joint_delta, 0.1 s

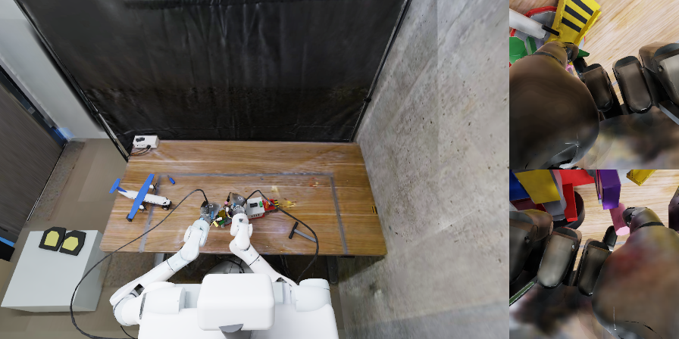R joints -52 1 -43 -104 -70 -52 20, 535 87 81, 23 45 -86, -89 45 -1, 15, tips -25 -149 236, -24 -172 237, -7 -144 142, 13 -146 138, 32 -150 128. L joints 57 48 39 -133 69 36 -43, 467 130 73, 11 -3 -99, 99 8 11, 0, tips -23 168 221, -32 180 230, -12 152 144, 5 158 133, 24 162 123. Camera -106 -29 1373, 55 -2 -83, -2 -100 2

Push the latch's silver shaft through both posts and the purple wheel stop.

R500500500500500500500485t500500500r500500500l500500500 L513504506489506504494500t500500500i500500500m500500500
